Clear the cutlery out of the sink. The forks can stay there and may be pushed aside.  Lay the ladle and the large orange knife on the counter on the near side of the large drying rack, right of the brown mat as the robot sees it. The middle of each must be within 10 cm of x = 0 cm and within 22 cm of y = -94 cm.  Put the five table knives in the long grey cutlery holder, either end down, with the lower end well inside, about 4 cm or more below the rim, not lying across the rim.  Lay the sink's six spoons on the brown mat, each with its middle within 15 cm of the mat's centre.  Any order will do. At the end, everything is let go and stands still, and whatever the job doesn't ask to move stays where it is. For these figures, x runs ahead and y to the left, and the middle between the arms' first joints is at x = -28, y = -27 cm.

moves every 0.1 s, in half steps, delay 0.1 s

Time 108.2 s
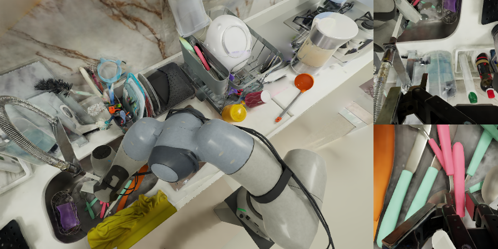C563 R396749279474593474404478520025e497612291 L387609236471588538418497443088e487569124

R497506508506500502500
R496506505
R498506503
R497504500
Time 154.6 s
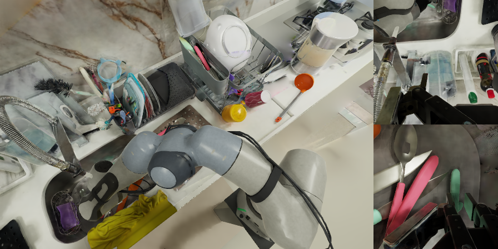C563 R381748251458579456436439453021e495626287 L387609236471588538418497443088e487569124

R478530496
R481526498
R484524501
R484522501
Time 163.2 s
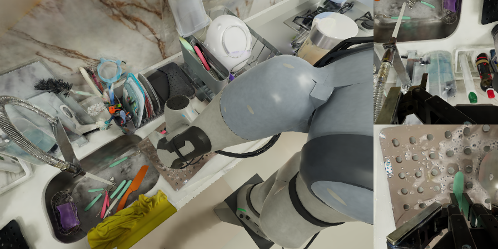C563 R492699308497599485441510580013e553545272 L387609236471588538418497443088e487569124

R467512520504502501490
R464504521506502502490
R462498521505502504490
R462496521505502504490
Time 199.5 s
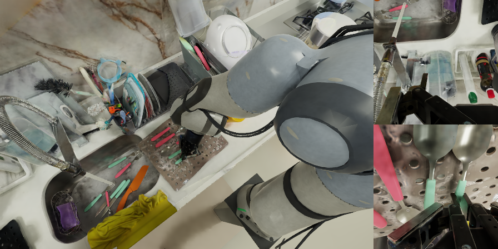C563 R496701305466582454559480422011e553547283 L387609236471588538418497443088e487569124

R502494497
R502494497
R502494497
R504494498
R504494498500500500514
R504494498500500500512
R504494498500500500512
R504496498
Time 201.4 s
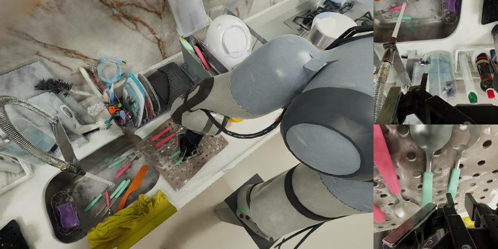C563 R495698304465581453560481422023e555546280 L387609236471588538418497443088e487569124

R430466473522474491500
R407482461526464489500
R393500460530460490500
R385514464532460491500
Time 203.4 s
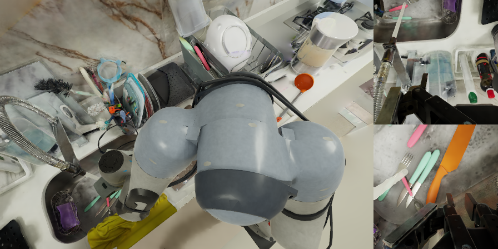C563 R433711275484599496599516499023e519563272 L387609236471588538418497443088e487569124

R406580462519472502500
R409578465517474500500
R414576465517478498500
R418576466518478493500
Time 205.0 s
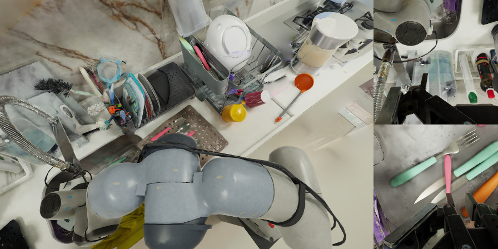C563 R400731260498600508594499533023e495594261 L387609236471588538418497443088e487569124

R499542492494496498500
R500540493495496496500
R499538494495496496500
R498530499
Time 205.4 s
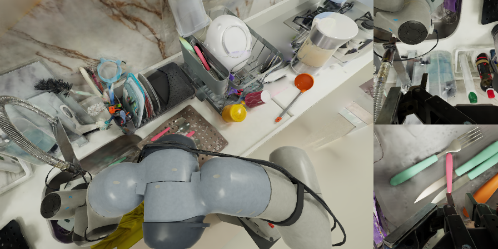C563 R399733259499600506594499534023e494597261 L387609236471588538418497443088e487569124

R497518500
R498506499
R500496497
R502492497
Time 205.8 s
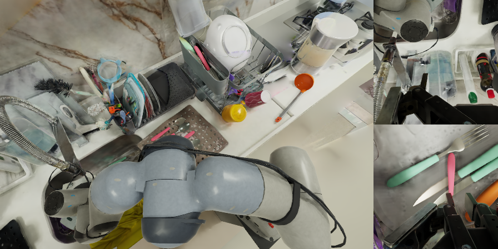C563 R399737259499600505594499535023e493600262 L387609236471588538418497443088e487569124

R504492498
R504494501
R506494502
R506494502
R504494501
R504494501
R504494501
R504494501
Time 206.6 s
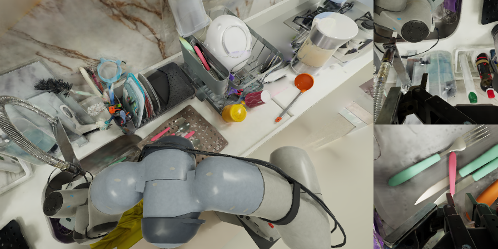C563 R399737259499600505594499535023e493600262 L387609236471588538418497443088e487569124

R504496501
R507498500
R507500500
R504502501
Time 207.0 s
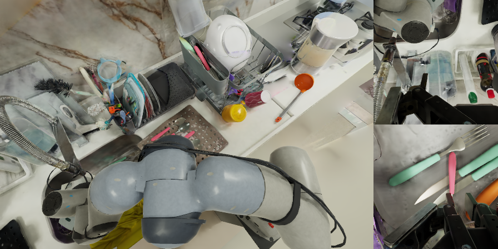C563 R399736259500600505594499535023e493600262 L387609236471588538418497443088e487569124

hold
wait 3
R497522500
R496544502
R496566502
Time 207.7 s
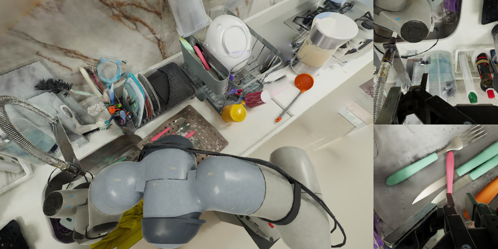C563 R400736259500600505594498535023e493600262 L387609236471588538418497443088e487569124

R490586503500498503500
R486582502
R479570502
R473552502
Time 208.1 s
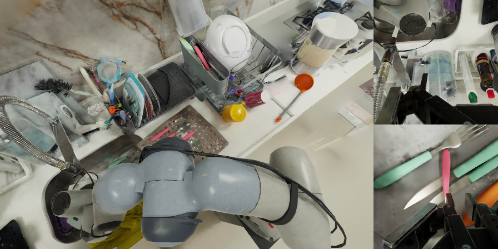C563 R402744259501600505594497535023e492604262 L387609236471588538418497443088e487569124

R470540503
R472534504
R475534504
R478538503
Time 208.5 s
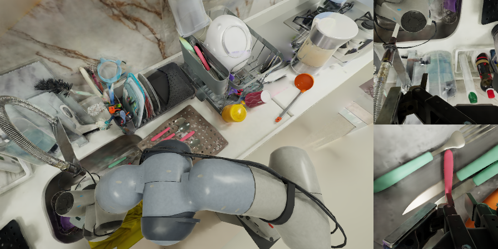C563 R402748259501600504594497535023e492607262 L387609236471588538418497443088e487569124

R478540503
R478536503
R478530503
R478526503
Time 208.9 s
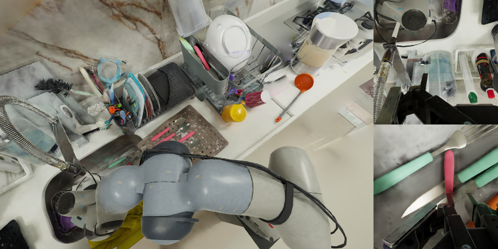C563 R402750259501600504594497535023e491609262 L387609236471588538418497443088e487569124

R478522503
R479520502
R479520502
R480520503
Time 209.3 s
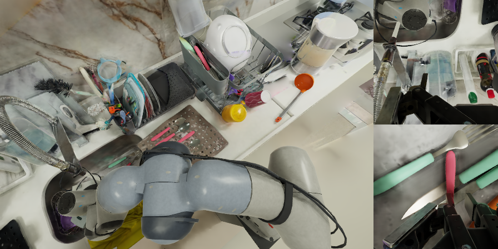C563 R401751259501600504594498535023e491610262 L387609236471588538418497443088e487569124

R483514502
R490510503
R494502501
hold
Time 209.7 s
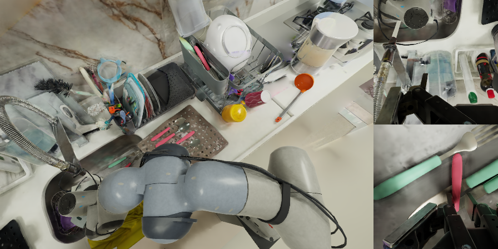C563 R399753260499600505593499536023e491614262 L387609236471588538418497443088e487569124

hold
R504500501
R504500501
R504500501
R504500501
R504500501
R504500501
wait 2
R504500501500502500477
R504500501500502500477
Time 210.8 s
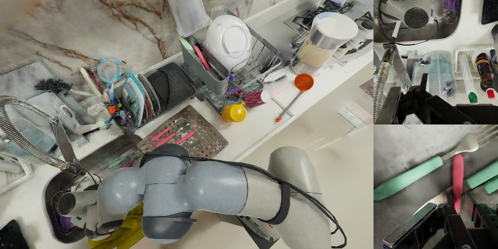C563 R398753260499600505593499536022e491614262 L387609236471588538418497443088e487569124

R504500501500502500480
R504500498500502500491
R504500498500502500491
R504500498500502500491
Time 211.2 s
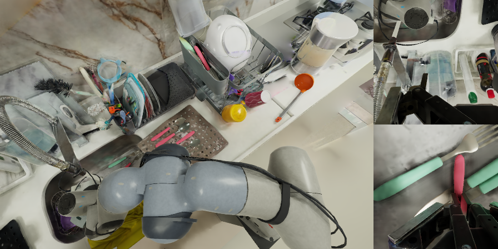C563 R398753260499600505593499536009e491614262 L387609236471588538418497443088e487569124

R504500498
R504500498
R504500498
R504500498
R504500498
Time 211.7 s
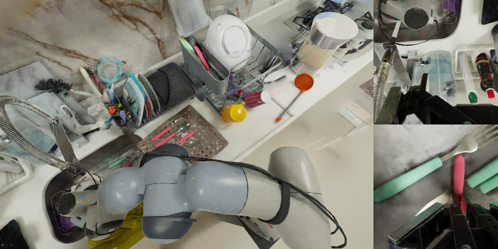C563 R398753260499600505594499535009e491613262 L387609236471588538418497443088e487569124

R504500498
R504500498
R504500498
R504500498
R504500498
R504500498
R504500498
R504500498
R504500498
R504500498
R504500498
R504500498
R506482499
R506462499500502503491
R512438501504504508491
R515414504506506512491
R527392510508514516491
R541378518508520519491
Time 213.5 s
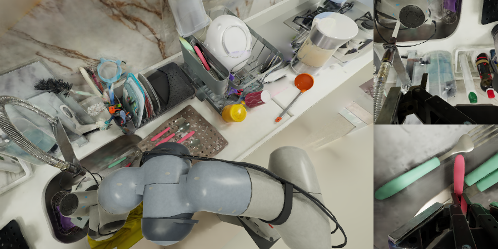C563 R399750260494600506594503533009e492608262 L387609236471588538418497443088e487569124

R563374532506528519491
R580374543501534518491
R594378551495538516491
R600382557491540516491
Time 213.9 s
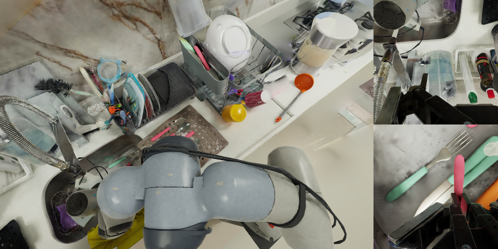C563 R405736265485598510597513519009e496592260 L387609236471588538418497443088e487569124

R603384557488540513491
R602386554484540511491
R600386550482540507491
R595386546482540504491
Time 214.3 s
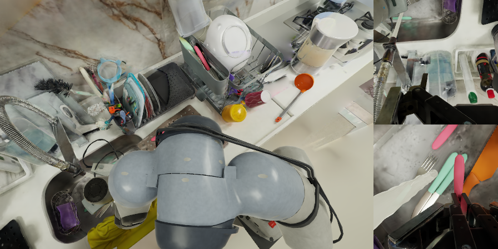C563 R419724274481598510598520499009e505576263 L387609236471588538418497443088e487569124

R593384539482538501491
R591384535481536498491
R592384534480534493491
R595384533481534488491
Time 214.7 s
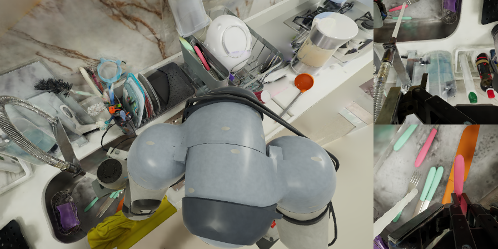C563 R432711282482598506596519478009e517563268 L387609236471588538418497443088e487569124

R598388533482532487491
R600392533484530488491
R606402529484528488491
R611410525484528488491
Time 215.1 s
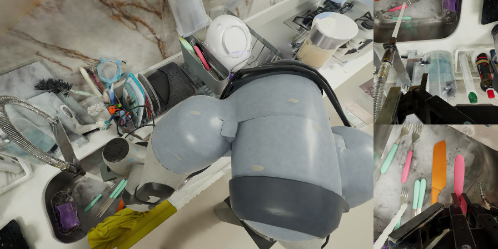C563 R447699288490600501591509459009e532553270 L387609236471588538418497443088e487569124

R625418526484530485491
R638424526485532484491
R657432527486536482491
R671438528487540480491
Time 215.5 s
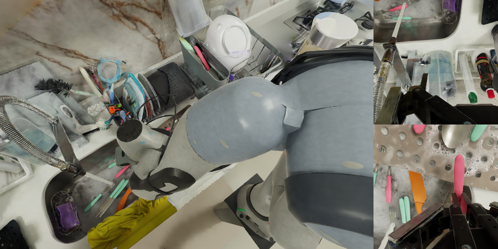C563 R467692294501600496583497445009e546546268 L387609236471588538418497443088e487569124

R678450526488542479491
R678458523491542478491
R654474521494538481491
R634488521499532482491
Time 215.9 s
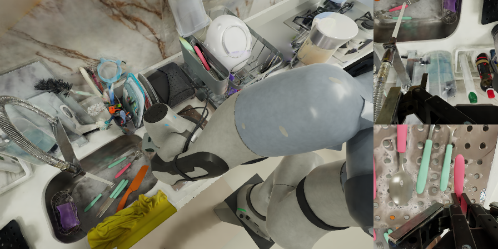C563 R494689299513598489568483429009e560543265 L387609236471588538418497443088e487569124

R589510514501520488491
R554528511502512494491
R521530508502506497491
R502530511
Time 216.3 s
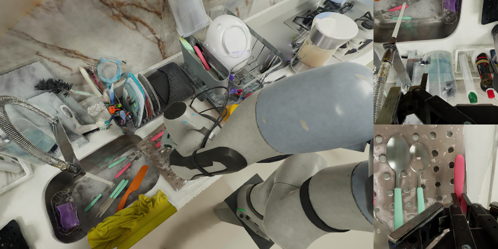C563 R510693300519597486557477421009e565542264 L387609236471588538418497443088e487569124

R489530514
R485530516
R485530516
R485528516
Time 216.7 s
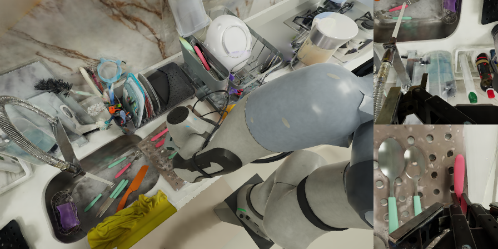C563 R512698299520597486556477421009e561543266 L387609236471588538418497443088e487569124

R482518517
R482508517
R480498517
R480494517
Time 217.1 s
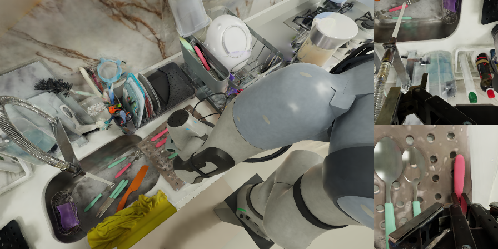C563 R513701299521597486556477421009e557544269 L387609236471588538418497443088e487569124

R478492519
R478492519
R482492517
R489496512
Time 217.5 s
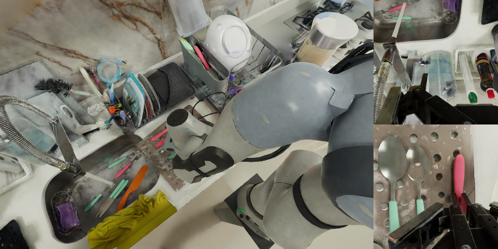C563 R511701300519597487556478420009e557544269 L387609236471588538418497443088e487569124

R495498504
hold
hold
hold
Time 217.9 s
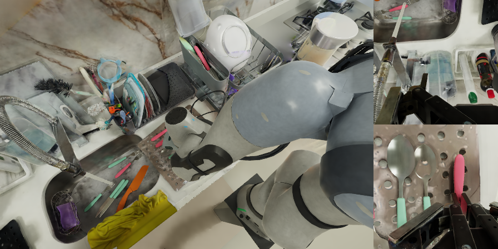C563 R510700301519597487556479420009e557544269 L387609236471588538418497443088e487569124

hold
hold
hold
hold
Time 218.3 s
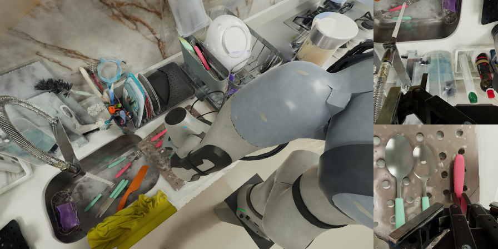C563 R510701301520597487556478420009e557544269 L387609236471588538418497443088e487569124

R502500501499500502531
R500500500499500502531
R500500500499500502531
R500500500502500501518
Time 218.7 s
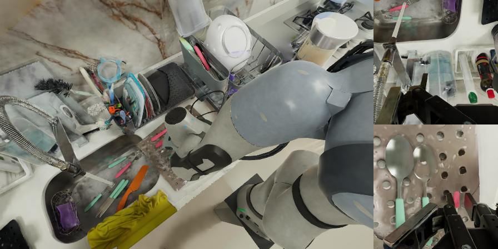C563 R510701301520597487557478421028e557544269 L387609236471588538418497443088e487569124

R498500499502500501506
hold
hold
hold
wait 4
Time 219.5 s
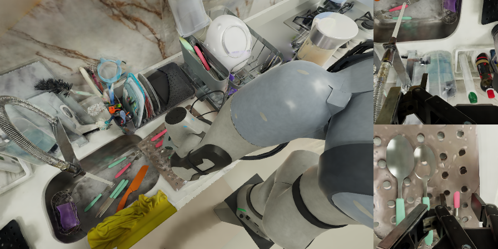C563 R510701301519597487557478421040e557544269 L387609236471588538418497443088e487569124

R498478499
R497458500
R492428501502504501500
R486400502503506500500
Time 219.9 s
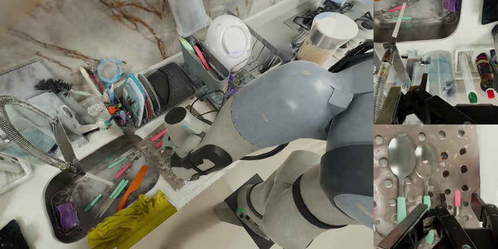C563 R509699302519597487557478421040e558544268 L387609236471588538418497443088e487569124

R460406493513526502500
R438422479525546504500
R416456462535568506500
R400482450538582506500
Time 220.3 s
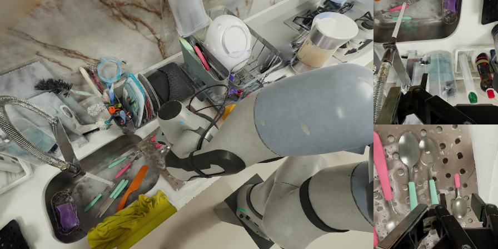C563 R502689301516598492545486412040e565542263 L387609236471588538418497443088e487569124

R384504448536592509500
R374518448530598513500
R360536450520604513500
R352550451512606514500
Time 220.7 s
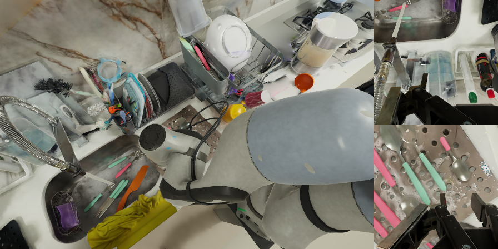C563 R487687293509599506503506400040e562543260 L387609236471588538418497443088e487569124

R384548465504580511500
R372564461496590509500
R360576457492604511500
R342596451483618510500
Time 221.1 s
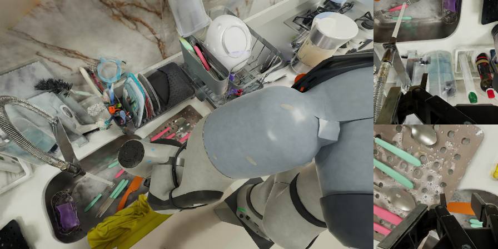C563 R470692287505600507457508410040e548546266 L387609236471588538418497443088e487569124

R332614447474622508500
R334632451462624501500
R338642454451626498500
R344648458443622490500
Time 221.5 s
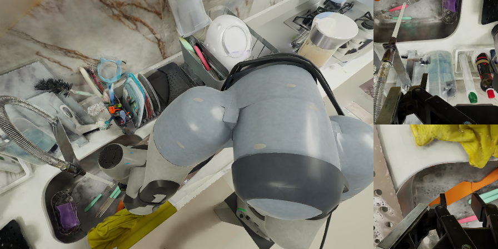C563 R448705278499600493413495451040e529557276 L387609236471588538418497443088e487569124

R350648457436618485500
R368640456434602481500
R384630458436588479500
R414604465446564482500
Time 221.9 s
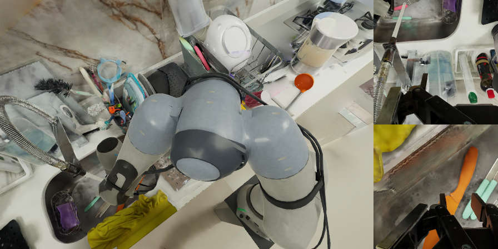C563 R429725272493594467400495507040e511577288 L387609236471588538418497443088e487569124

R436580469458544486500
R459546474472526491500
R474520478482516494500
R484502481486510495500
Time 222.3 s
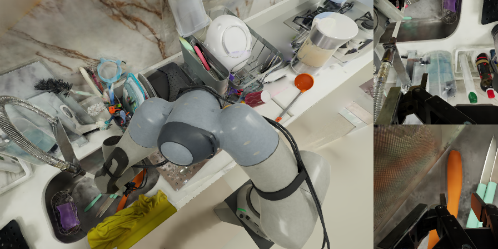C563 R421738269490588453404503527040e505594297 L387609236471588538418497443088e487569124

R492494484489508494500
R497494488491508496500
R500498490491508496500
R502500491492506497500
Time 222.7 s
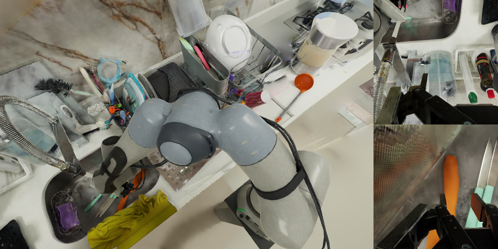C563 R419738268489586451404505529040e505595297 L387609236471588538418497443088e487569124

R501502496495502496500
hold
hold
R497504500
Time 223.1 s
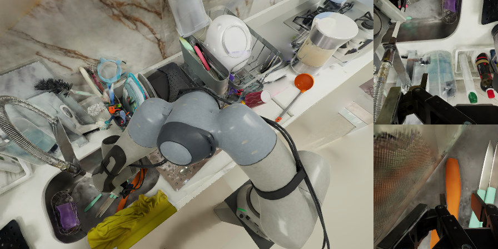C563 R420737267490585449405507530040e505595297 L387609236471588538418497443088e487569124

R500504500
hold
hold
hold
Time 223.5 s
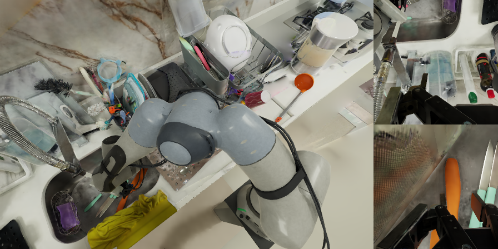C563 R420738267490585449405507531040e504596297 L387609236471588538418497443088e487569124

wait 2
R498518489
R495536476
R492554467
R487568460
R485562466
